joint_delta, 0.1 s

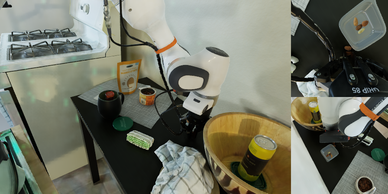R joints 0 43 -23 -106 31 144 88, 591 -232 19, 4 5 -100, 75 -66 0, 20. Camera 95 -437 502, 61 58 -54, 71 -70 5

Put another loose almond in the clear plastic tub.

R526440470476469470514481
